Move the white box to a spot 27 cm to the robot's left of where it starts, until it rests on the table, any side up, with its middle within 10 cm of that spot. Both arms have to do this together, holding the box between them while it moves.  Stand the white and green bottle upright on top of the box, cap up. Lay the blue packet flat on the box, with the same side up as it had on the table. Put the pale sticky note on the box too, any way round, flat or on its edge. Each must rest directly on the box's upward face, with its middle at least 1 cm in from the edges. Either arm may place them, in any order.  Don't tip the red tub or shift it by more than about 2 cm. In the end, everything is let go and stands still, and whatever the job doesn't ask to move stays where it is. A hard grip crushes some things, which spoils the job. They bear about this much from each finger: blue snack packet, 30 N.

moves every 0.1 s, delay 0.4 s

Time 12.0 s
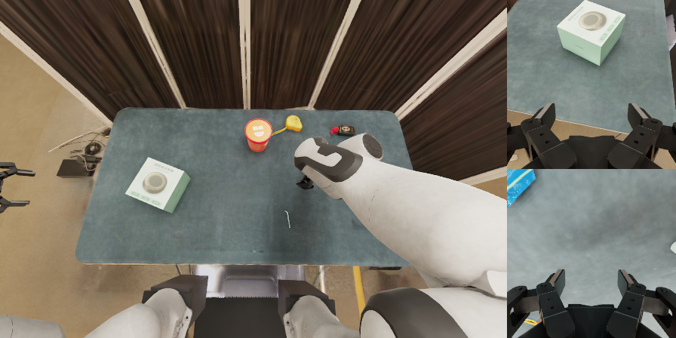C569 R554689317471595509459496409062e555549231 L331654290563576514521501402085e390561234

R568514504499497498500
R542511500498497499500
R518508496497497500500
R506505494497497500500
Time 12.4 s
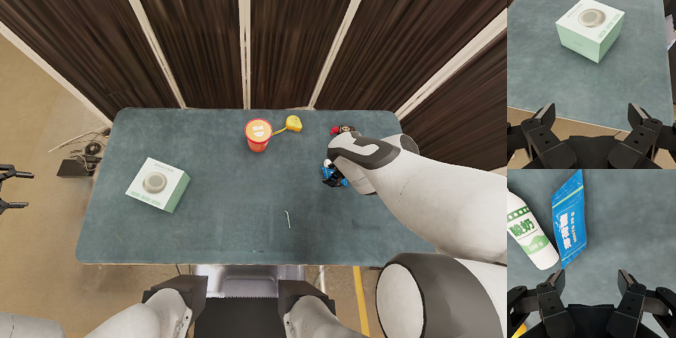C569 R581691321475596512458501409062e561552235 L329655289563576514521500402085e389562234

R504503492497497500500
R505502492498497500500
R505502492498498500500
R506501494
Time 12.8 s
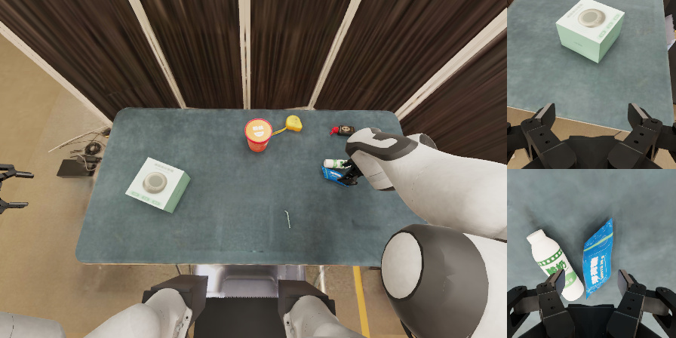C569 R593694324476596513458502409062e565555240 L329655289563576514521500402085e389562234

R506501495
R505501496
R503500498
hold
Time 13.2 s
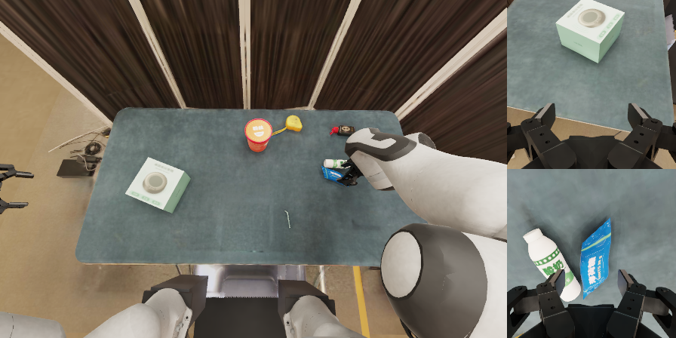C569 R593694323476596511460501408062e566556240 L329655289563576514521500402085e389562234

hold
hold
hold
hold
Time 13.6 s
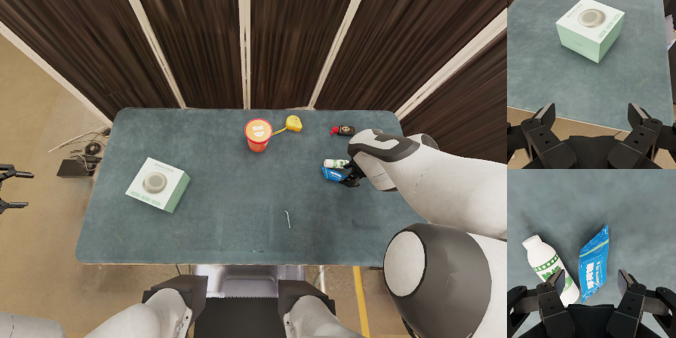C569 R595694322476597510460500408062e566556240 L329655289563576514521500402085e389562234

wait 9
R495504499500499499500
R492509497
R493512497
R495515497
R499516498
R501516499
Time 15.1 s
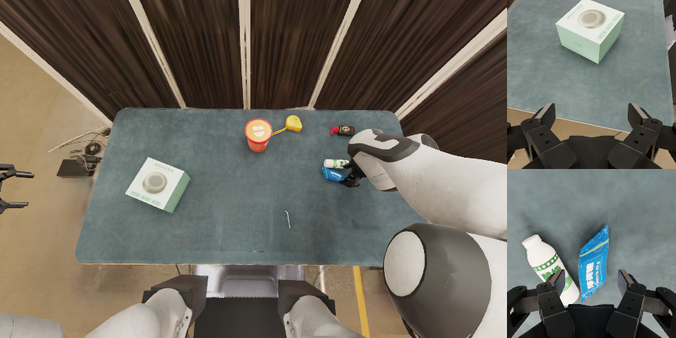C569 R594694322476597510461500408062e566556240 L330655289563576514521500402085e389561234

R502516500
R501515501
R501515503
R501516504503502501500
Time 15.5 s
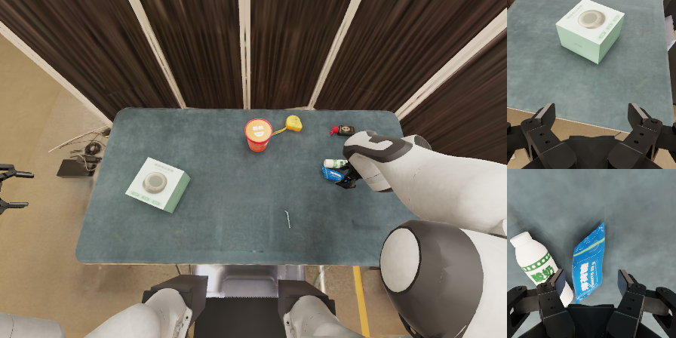C569 R592697321476597508462499407062e566557241 L330654289563576514521500402085e389561234

R501512504503502501500
R502508505503502501500
R503505506503503501475
R503502507503503501475
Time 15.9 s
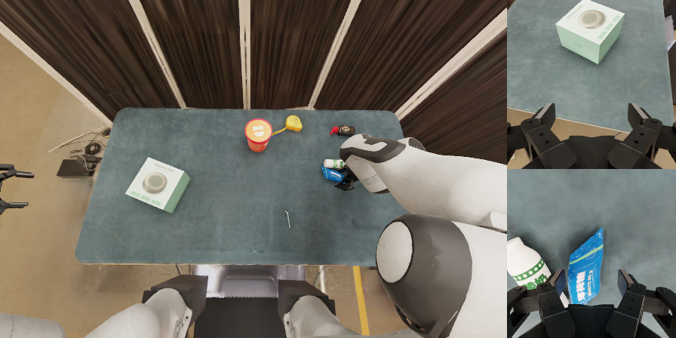C569 R592701320477597507463498407062e566558243 L330654289563576514521500402085e389561234

R503502507503503501476
R503502506503503501490
R503502505503503501500
R502502503
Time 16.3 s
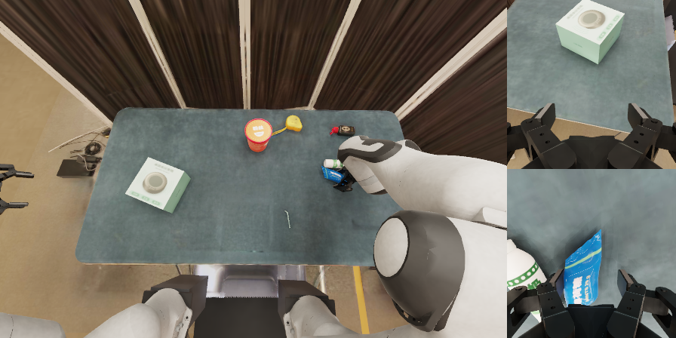C569 R592703319477597507464498407054e566559244 L330654289563576514521500402085e389561234

R501502502
R500502501
hold
hold
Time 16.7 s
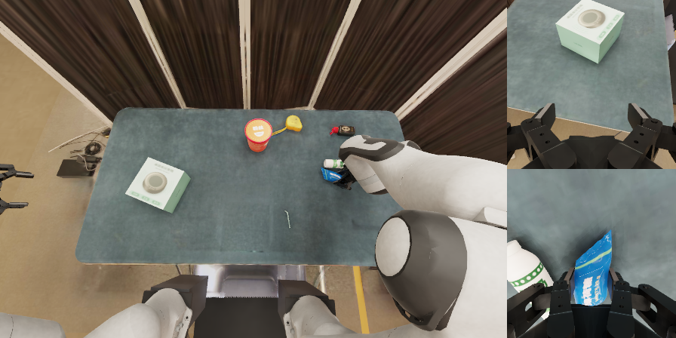C569 R592703321476597510462500408037e567559245 L330655289563576514521500402085e389561234

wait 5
R497483494
R494466487
R491448481
R488433473
R488441472
R489455473
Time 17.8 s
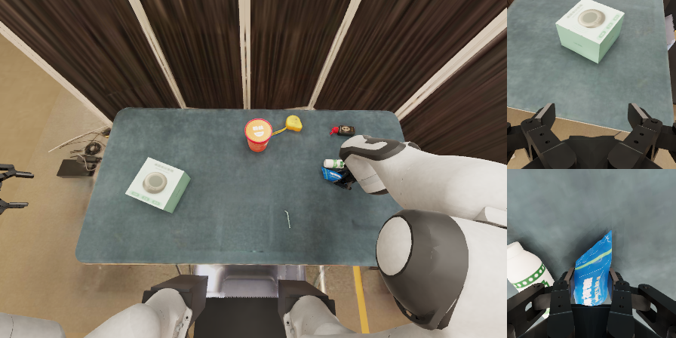C569 R593703321476597511461501408037e567559244 L330655289563576514521500402085e389561234

R491473476496501500500
R494486479495501499500
R495491482495501499500
R496492484496501499500
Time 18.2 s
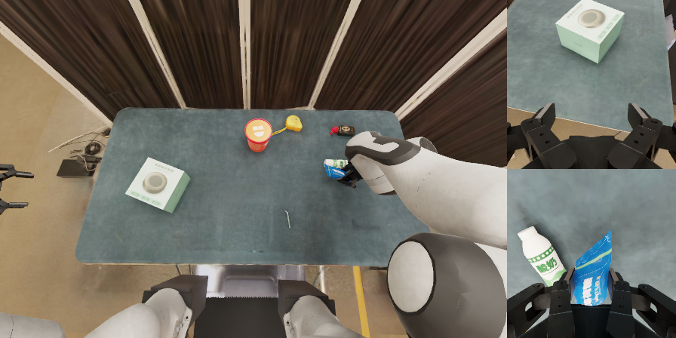C569 R592692320476596513462503408037e566553237 L330655289563576514521500402085e389561234

R496490487497501500500
R497490490
R499491494
R500495497
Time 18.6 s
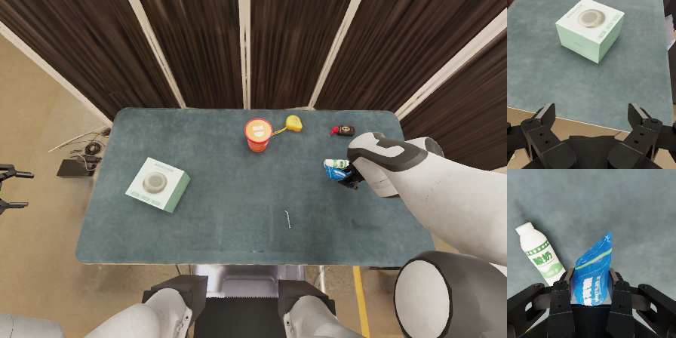C569 R591689317476596512462502408037e565551232 L330655289563576514521500402085e389561234

hold
R500502501
R501504502
R501503502
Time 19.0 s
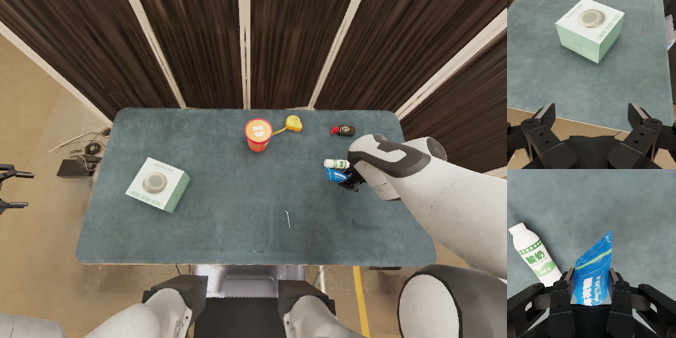C569 R590686314476597510461500408037e564549230 L330655289563576514521500402085e389561234

R501503503
R501503503
R501503503
R501503503
R501503503
R501503503
R501502503
R501501503
R501500503
R500500502
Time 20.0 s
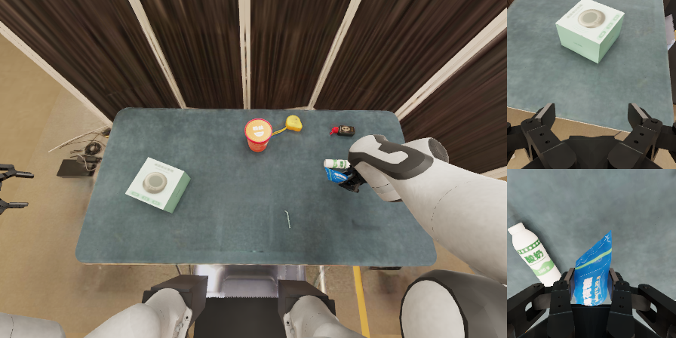C569 R590686314476596510461500408037e564549229 L330655289563576514521500402085e389561234

hold
hold
hold
hold
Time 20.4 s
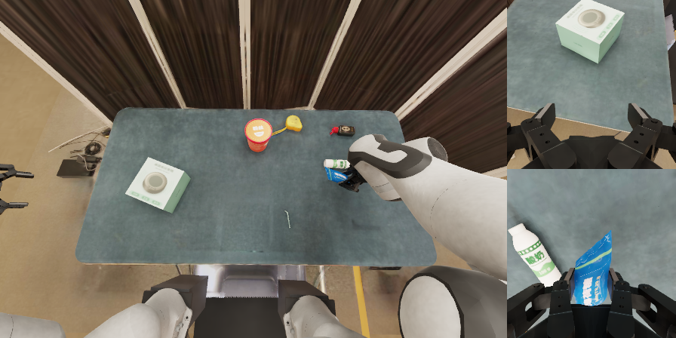C569 R590686314476597510461500408037e564549230 L330655289563576514521500402085e389561234

hold
R473495501
R446489503
R421484504
R408479502501499499500
R405475498
R409473495
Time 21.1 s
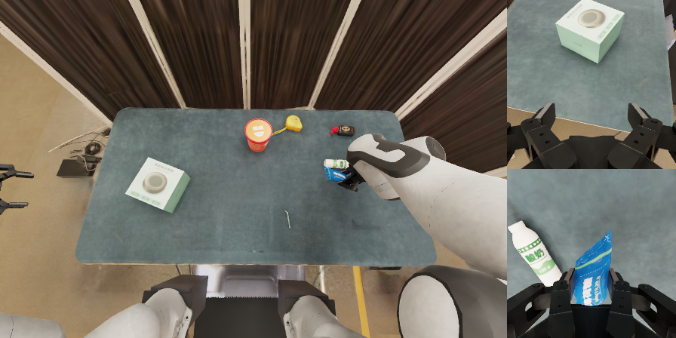C569 R587686315476596510461499408037e563549229 L330655289563576514521500402085e389561234

R414473494
R418475494
R419477494
R419480494502500499500
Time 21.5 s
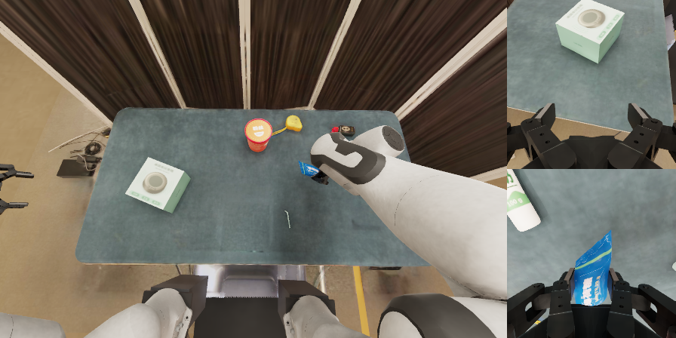C569 R559683319475597508462498407037e557547227 L330655289563576514521500402085e389561234

R418483493
R418484494
R417487494
R417490494501500500500
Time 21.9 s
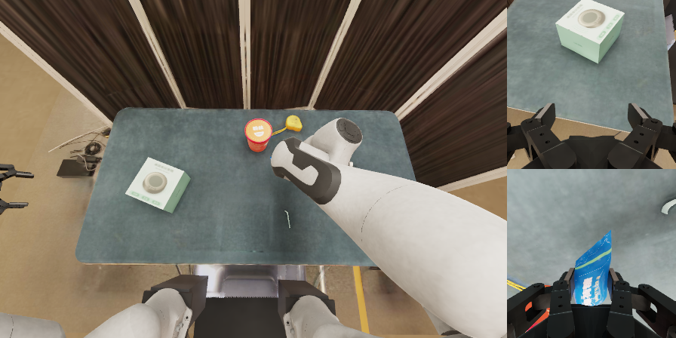C569 R531677320476597509462499407037e551546222 L330655289563576514521500402085e389561234

R417494494
R416499495
R415503495
R414505494
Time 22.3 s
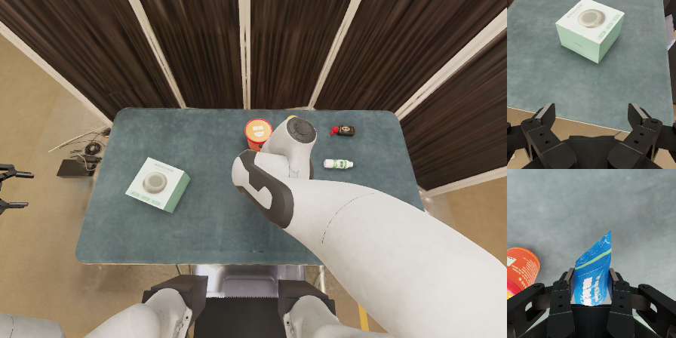C569 R504673317476597509463499407037e545545221 L330655289563576514521500402085e389561234

R414505492501499500500
R414504490
R415503486
R415502484
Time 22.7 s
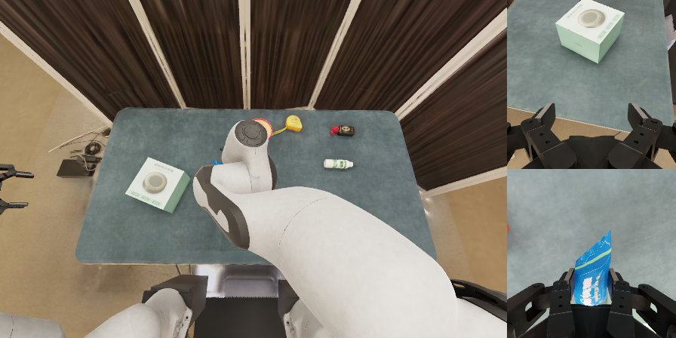C569 R477671313476597509463500407037e539547222 L330655289563576514521500402085e389561234

R415502481
R415501480
R416502480
R418503481
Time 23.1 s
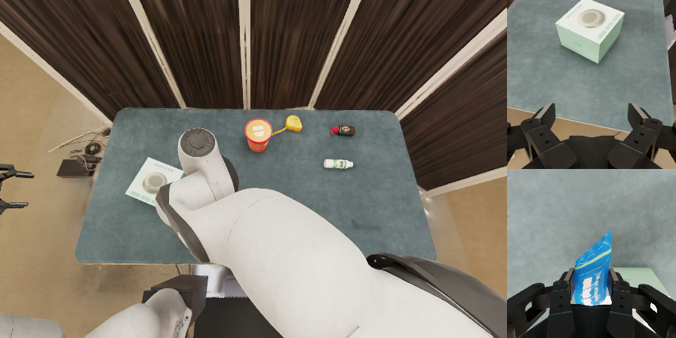C569 R451672307476597509464500407037e530551226 L330655289563576514521500402085e389561234

R437511488
R455520496
R478524504
R493524510
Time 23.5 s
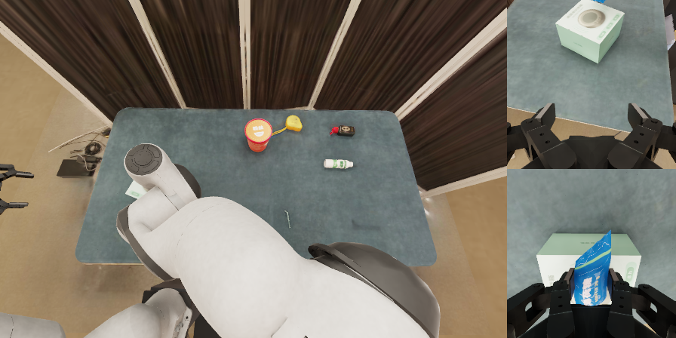C569 R424672297475596509465500406037e520556228 L330655289563576514521500402085e389561234

R500514512
R501504511
R501499508
R501499507
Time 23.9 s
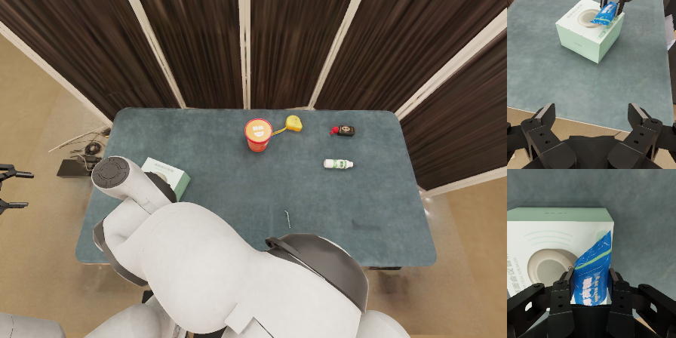C569 R410678292476597508465499406037e511563230 L330655289563576514521500402085e389561234

R500499505
R498499503
R498500501
R498500499
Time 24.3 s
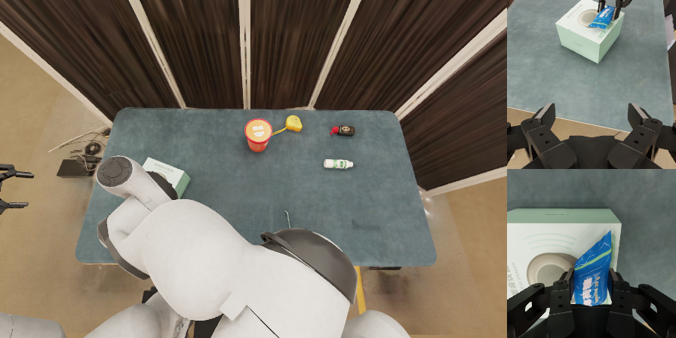C569 R410680294476597508464499407037e510565231 L330655289563576514521500402085e389561234

hold
hold
hold
hold
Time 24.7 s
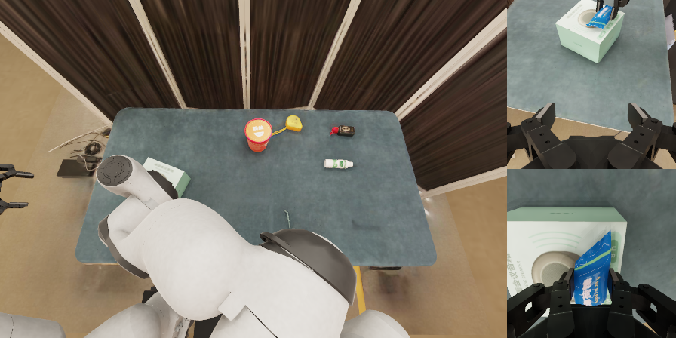C569 R410680295476597510464500407037e510565231 L330655289563576514521500402085e389561234

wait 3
R501500500500499500519
R501500500500499500519
R501500500500499500519
R501500500500499500507
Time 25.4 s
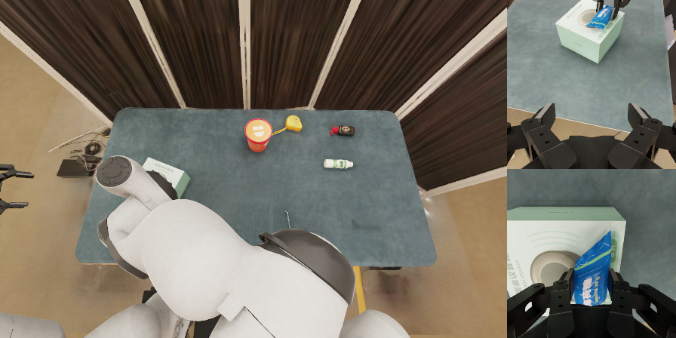C569 R410680295476597510464501407037e509565231 L330655289563576514521500402085e389561234

hold
hold
hold
hold
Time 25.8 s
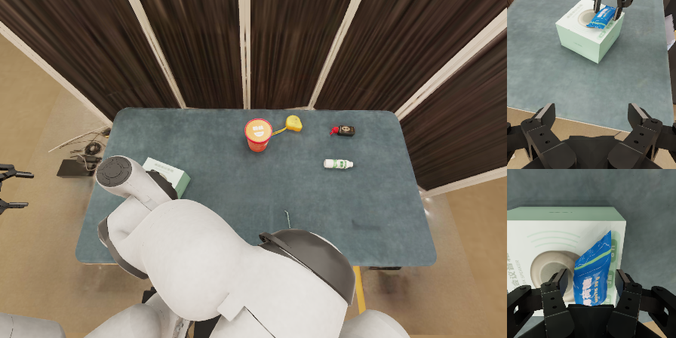C569 R410680295476597510464501407056e510565231 L330655289563576514521500402085e389561234

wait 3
R504478500499500500500
R508457499499501500500
R529452495497506498474
R550453489494510496474
R575468482492516495475
R591482476490521494489
R601493472488524494500
R603496469488525494500
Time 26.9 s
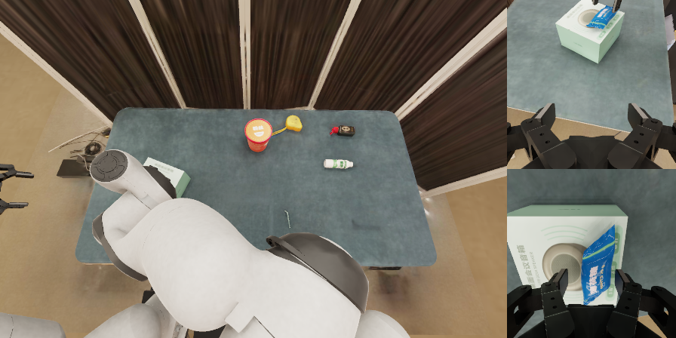C569 R412673297477597511463501407048e513562229 L330655289563576514521500402085e389561234

R601495468488525495500
R599494468488525495500
R597494467489525496500
R595495468489525496500
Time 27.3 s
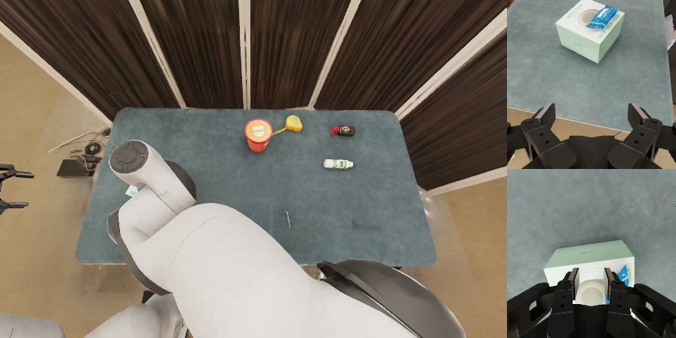C569 R435668296485599508448499414030e524552223 L330655289563576514521500402085e389561234

R592501468489526496500
R589506468489526496500
R586515469489526497500
R583522470489525497500
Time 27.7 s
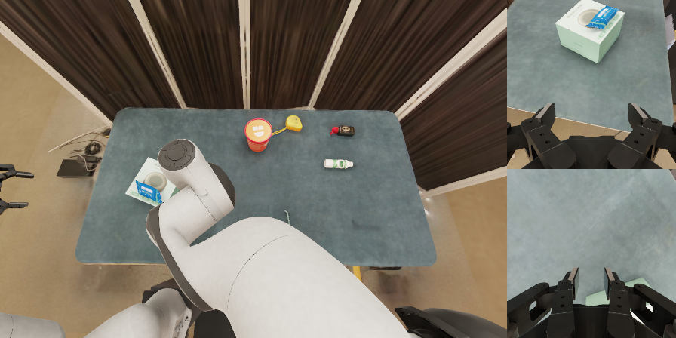C569 R464668292494600501431497428030e536545215 L330655289563576514521500402085e389561234

R580530471490525496500
R578535472490526496500
R575538474490526496500
R575540477491525495500
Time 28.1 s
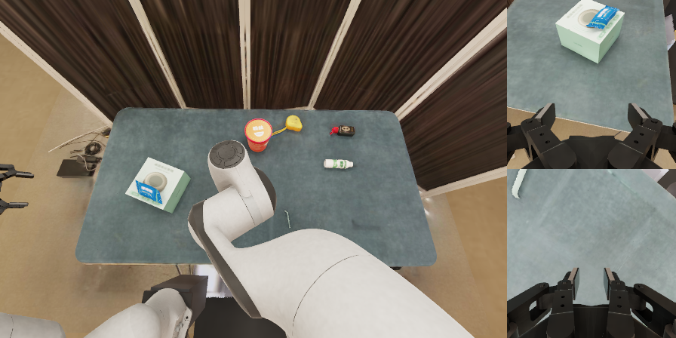C569 R492672287500600493417496445030e544542209 L330655289563576514521500402085e389561234

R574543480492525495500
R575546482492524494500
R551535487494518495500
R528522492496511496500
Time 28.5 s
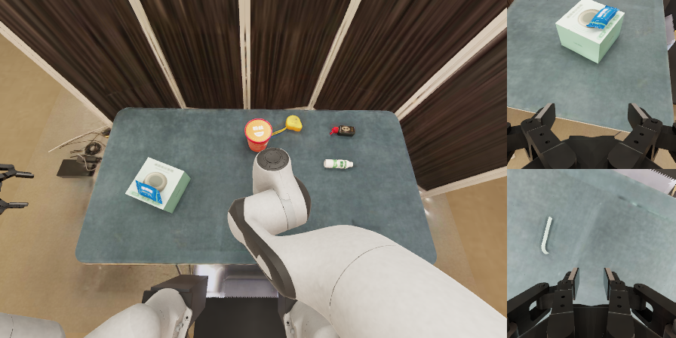C569 R517682281502598483406496466030e548542210 L330655289563576514521500402085e389561234

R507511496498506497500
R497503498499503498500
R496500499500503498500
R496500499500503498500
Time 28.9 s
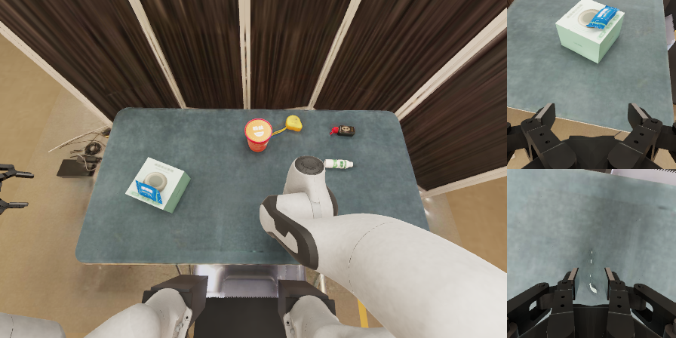C569 R539694277502597475401498485030e550543216 L330655289563576514521500402085e389561234

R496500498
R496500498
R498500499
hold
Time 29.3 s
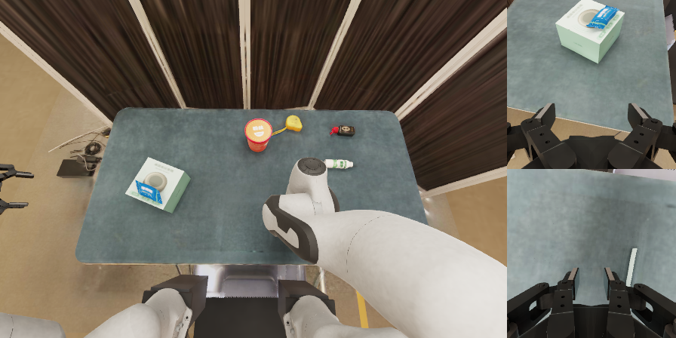C569 R540695277503597474401500488030e549544218 L330655289563576514521500402085e389561234

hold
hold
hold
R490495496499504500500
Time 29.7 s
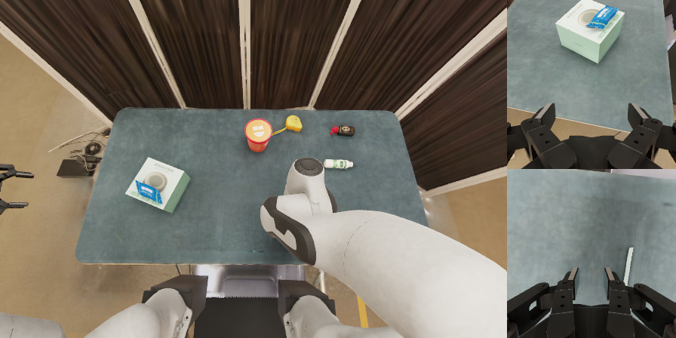C569 R539695276503597475401501489030e549544218 L330655289563576514521500402085e389561234

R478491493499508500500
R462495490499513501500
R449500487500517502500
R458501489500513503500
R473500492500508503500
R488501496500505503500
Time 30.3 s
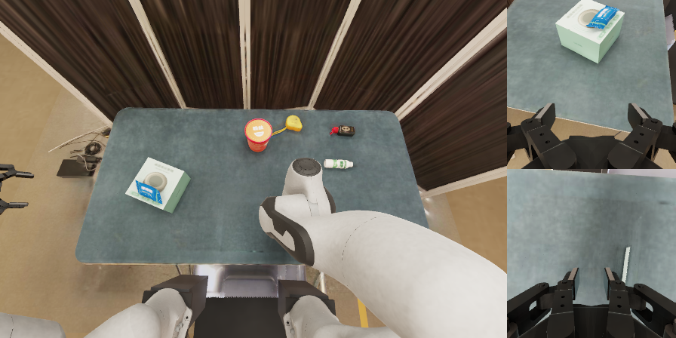C569 R537695276504597474400502494030e548544218 L330655289563576514521500402085e389561234

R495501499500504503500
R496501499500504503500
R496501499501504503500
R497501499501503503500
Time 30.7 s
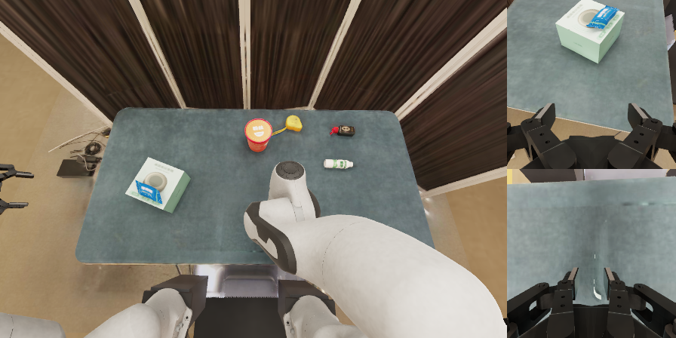C569 R526695273502596474400503503030e546544217 L330655289563576514521500402085e389561234

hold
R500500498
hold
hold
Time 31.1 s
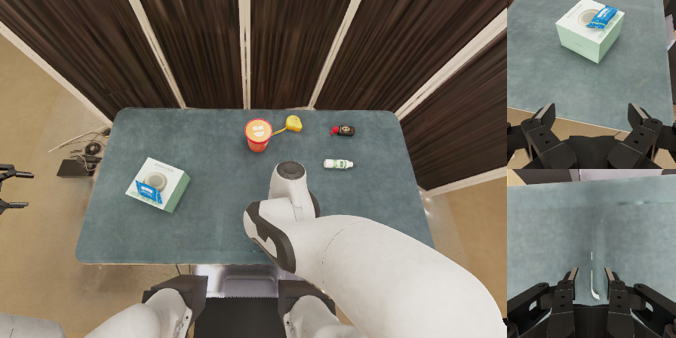C569 R525695273500596474400502507030e546544217 L330655289563576514521500402085e389561234

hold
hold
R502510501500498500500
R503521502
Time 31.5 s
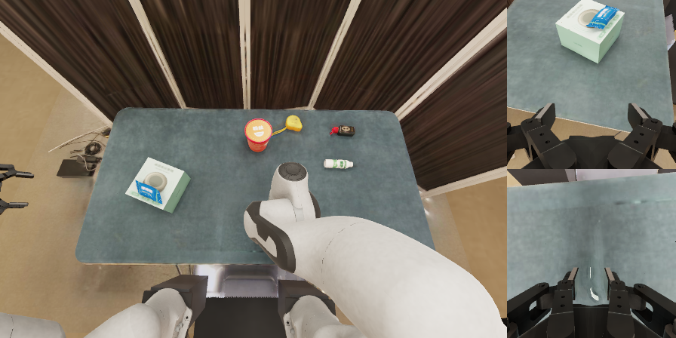C569 R525696273499597474400501508030e546544217 L330655289563576514521500402085e389561234

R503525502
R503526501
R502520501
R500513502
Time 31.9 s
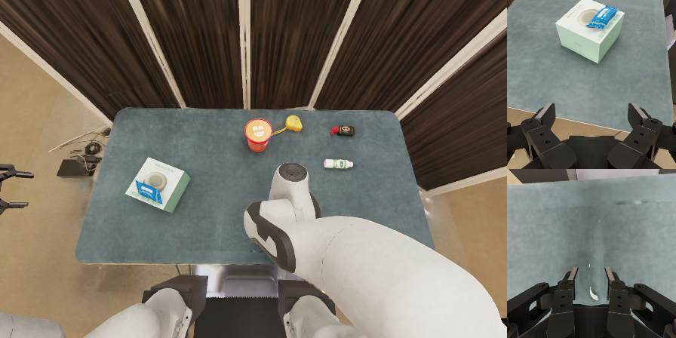C569 R525696273498597475400500507030e546544218 L330655289563576514521500402085e389561234

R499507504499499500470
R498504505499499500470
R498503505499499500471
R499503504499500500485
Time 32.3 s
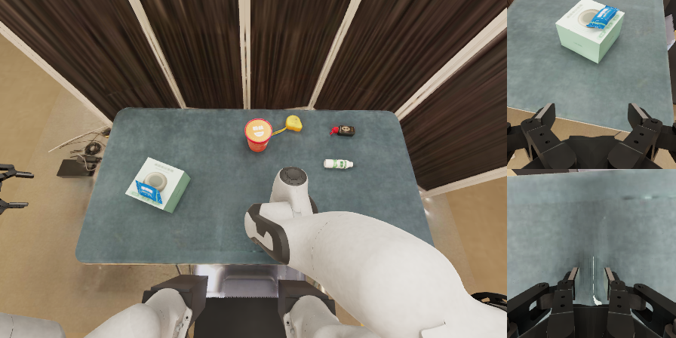C569 R526701272499597475400500506030e544546222 L330655289563576514521500402085e389561234

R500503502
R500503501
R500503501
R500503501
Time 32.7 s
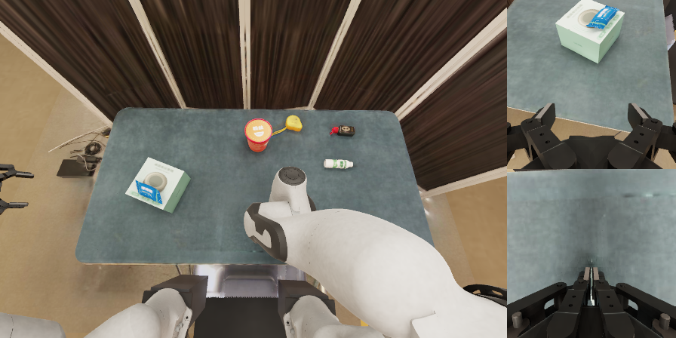C569 R526702273499597475400500505002e543546223 L330655289563576514521500402085e389561234

R501503500
R501503500
R501503500
R501503500
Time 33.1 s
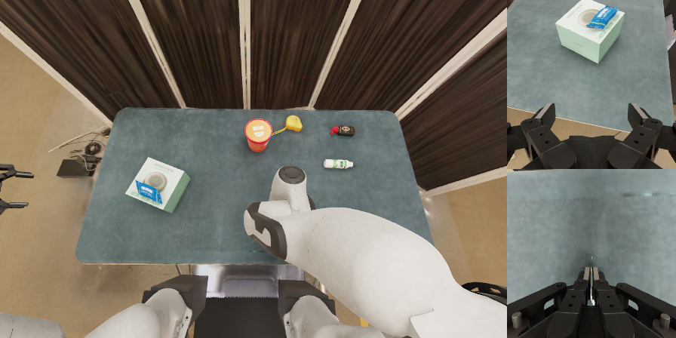C569 R526702273498597474400500505002e543547223 L330655289563576514521500402085e389561234

R501503500
R501503500
R501503500
R501485500
R501468500
R501451500
R502436499
R505444497
R508458494503501497498
R510475491502501497498
R511487489501501496498
